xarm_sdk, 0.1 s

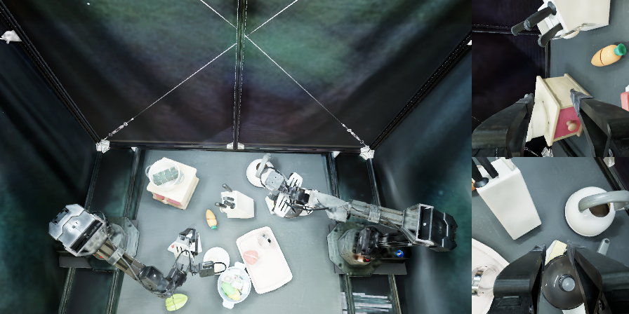R 161 -133 191, 38 48 -79, 87 -49 12, 21. L 23 132 177, 88 -32 -35, -38 -4 -92, 40. Camera -211 10 1227, 44 -1 -90, 2 -100 2
right.set_servo_cartesian([161.1, -133.1, 191.4, 171.2, -36.7, 65.9])
right.set_gripper_position(306)
left.set_servo_cartesian([22.5, 132.3, 176.7, -110.7, -9.3, -106.7])
left.set_gripper_position(568)

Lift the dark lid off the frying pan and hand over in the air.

right.set_servo_cartesian([163.9, -164.9, 169.9, 172.7, -30.5, 72.2])
right.set_gripper_position(467)
left.set_servo_cartesian([22.4, 132.7, 177.5, -110.9, -9.7, -106.8])
left.set_gripper_position(550)
